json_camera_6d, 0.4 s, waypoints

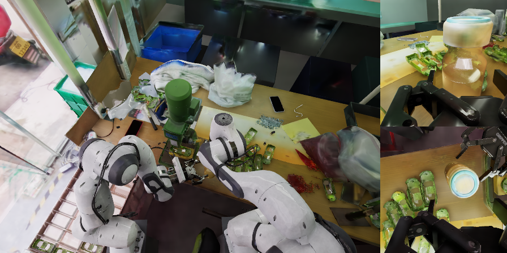R 129 152 1067, 1 53 85, -89 -38 24, 88. L 86 237 1194, 94 -24 26, 34 80 -50, 88. Camera 1263, -1 -52 -86
{"right": {"position": [0.129, 0.152, 1.067], "rotation": [-0.449, 0.762, -0.467, -0.893, -0.377, 0.244], "gripper": 0.088}, "left": {"position": [0.086, 0.237, 1.194], "rotation": [0.087, -0.552, -0.829, 0.341, 0.798, -0.496], "gripper": 0.088}}

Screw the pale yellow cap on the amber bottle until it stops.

{"right": {"position": [0.137, 0.139, 1.038], "rotation": [-0.448, 0.761, -0.469, -0.894, -0.375, 0.245], "gripper": 0.087}, "left": {"position": [0.058, 0.238, 1.165], "rotation": [0.083, -0.551, -0.830, 0.339, 0.799, -0.497], "gripper": 0.088}}
